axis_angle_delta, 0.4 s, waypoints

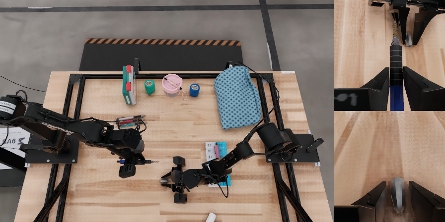R -135 28 10, 0 86 -51, 100 0 1, 24. L -74 112 103, -20 -57 -80, -98 4 22, 13. Camera -305 5 1044, 43 1 -90, 0 -100 -1

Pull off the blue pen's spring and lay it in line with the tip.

right position: 0.1 -0.7 2.5; rotation: -0.52 -0.72 0.46 0.6; gripper: 2.4
left rotation: -0.19 -0.42 -0.89 0.1; gripper: 0.0
